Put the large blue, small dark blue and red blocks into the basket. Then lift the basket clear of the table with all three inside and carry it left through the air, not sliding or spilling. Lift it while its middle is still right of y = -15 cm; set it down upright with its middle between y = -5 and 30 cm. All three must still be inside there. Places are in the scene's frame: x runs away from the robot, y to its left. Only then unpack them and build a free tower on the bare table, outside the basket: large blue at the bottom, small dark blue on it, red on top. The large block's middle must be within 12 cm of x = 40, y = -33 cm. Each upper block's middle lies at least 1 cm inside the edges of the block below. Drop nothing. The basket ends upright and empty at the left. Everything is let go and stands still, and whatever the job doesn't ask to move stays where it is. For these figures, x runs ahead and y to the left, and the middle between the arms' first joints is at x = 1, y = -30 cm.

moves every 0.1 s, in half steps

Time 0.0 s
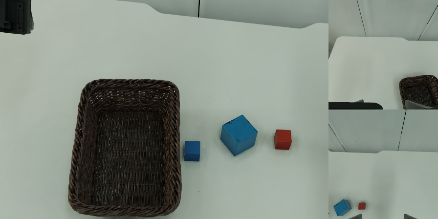C553 R585647383507565576599502489073 L439646402512565575599499485074

R495512507
R479546525494500503500
R457602540486502504500
R427676544475502505500
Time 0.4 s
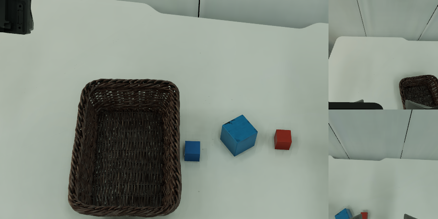C553 R581648391505559580600502492073 L439646402512565575599499485074

R411742526461506507500
R439694498464508505500
R440688478468512502500
R436678472478512499500
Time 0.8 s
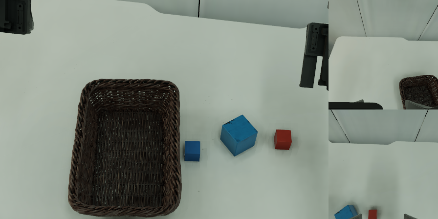C553 R568675396503567574600504492073 L439646402512565575599499485074

R423704452473510496500
R442702427465510495500
R475644433473512494500
R498580456485512496500
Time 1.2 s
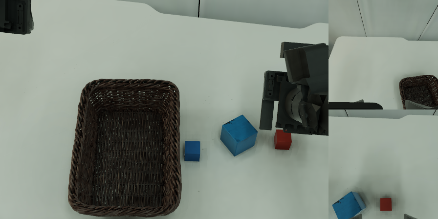C553 R557699390506574567599502489073 L439646402512565575599499485074

R506546471489510495500
R506540471489506495500
R504540469487504496500
R504542469487502496500
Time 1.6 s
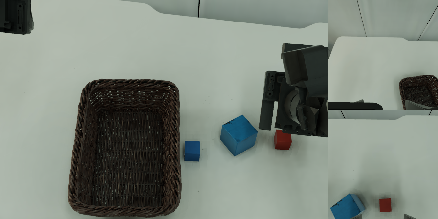C553 R557699390507573568599502487073 L439646402512565575599499485074

R504542469488502498500
R504538471488500498500
R502522482492500499500
R499508494
